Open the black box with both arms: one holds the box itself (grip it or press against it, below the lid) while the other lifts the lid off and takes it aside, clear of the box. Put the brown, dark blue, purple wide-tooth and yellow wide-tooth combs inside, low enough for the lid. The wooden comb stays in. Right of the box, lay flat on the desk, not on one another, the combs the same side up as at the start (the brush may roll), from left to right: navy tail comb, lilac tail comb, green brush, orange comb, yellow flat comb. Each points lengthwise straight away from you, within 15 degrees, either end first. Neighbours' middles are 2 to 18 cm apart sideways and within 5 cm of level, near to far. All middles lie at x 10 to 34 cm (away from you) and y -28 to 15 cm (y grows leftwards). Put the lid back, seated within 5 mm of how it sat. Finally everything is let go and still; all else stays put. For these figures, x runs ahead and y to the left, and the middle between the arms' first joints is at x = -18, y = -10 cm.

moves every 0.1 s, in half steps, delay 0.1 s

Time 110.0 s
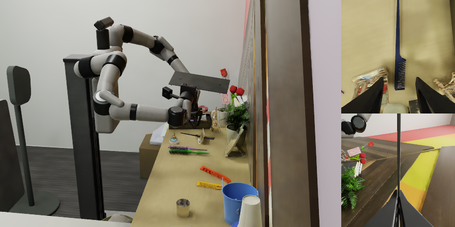C519 R530605642532478592506403475002e440608596 L540692736516599494543499590044e485583773

L503498492
L502500494
hold
hold
hold
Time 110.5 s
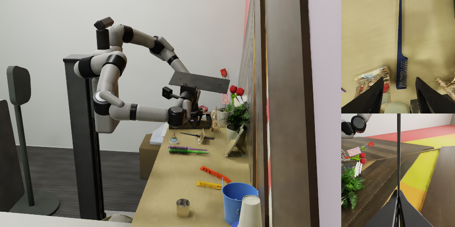C519 R530605642532478592506403475002e440608596 L540692735516598493544499590044e485583773

hold
L512528500
L521556502500504500500
L508552498
L497540491
L503532492
L508522496
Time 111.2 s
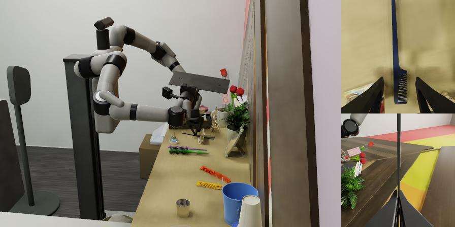C519 R530605642532478592506403475002e440608596 L543702736515599493545499589044e487590769

L498518496
L501508496498500499495
L504502498498500499495
L506500499498500499492
L504498498498500499492
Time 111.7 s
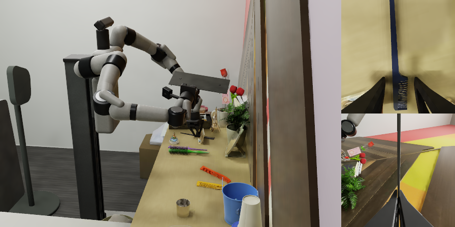C519 R530605642532478592506403475002e440608596 L542704736515599493545500589039e488592768

L502498497498500499492
L502500497500500500492
L504500498501498498492
L501500498500500500492
L500500500500500500492
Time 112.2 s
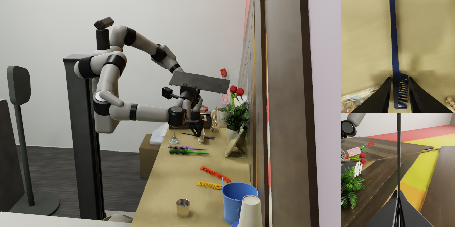C519 R530605642532478592506403475002e440608596 L543704736515599493545500589022e488593768

L502500501500500500492
L500500500500500500492
L500500500500498500495
L500500500500500500495
L500490500500500500506
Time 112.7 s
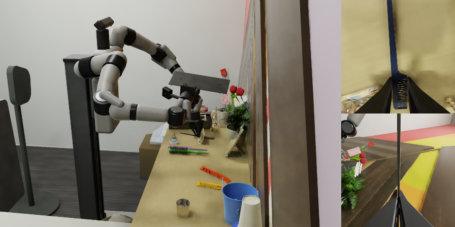C519 R530605642532478592506403475002e440608596 L542704736515599492545500589020e488591768

L500480500
L498444499
L503412507
L506394513
L506396513
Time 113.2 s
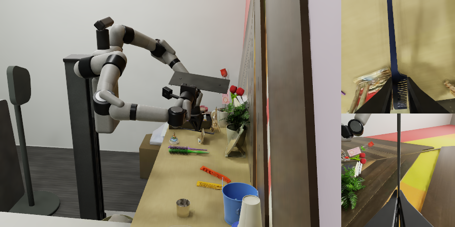C519 R530605642532478592506403475002e440608596 L543690733515598491545502589020e486585770

L500440512
L501478510
L492504509
L490506508
L490506508
L491504506
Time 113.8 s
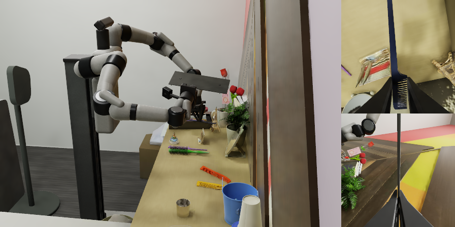C519 R530605642532478592506403475002e440608596 L544681734516598491545500589020e484577772

L492502504
hold
hold
hold
hold
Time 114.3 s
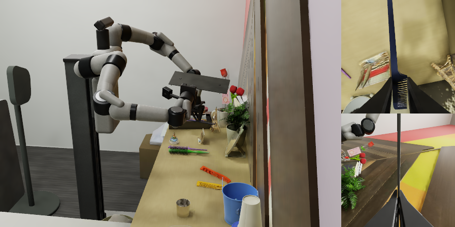C519 R530605642532478592506403475002e440608596 L543682735515599492545500589020e484577774

hold
L496502499499496497500e496498507
L483504501498484496500e488496518
L468504501498472496500e477492531
L457504507498464499500e470490538
L453502513500464500500e470490535
L466502516502472501500e476492525
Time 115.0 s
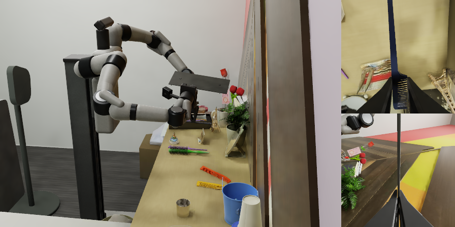C519 R530605642532478592506403475002e440608596 L533683735517598495524500597020e480576778

L487500508500486500500e491496511
L505498503
L506500499
L507498497
L507498497
L507498497
L504500498
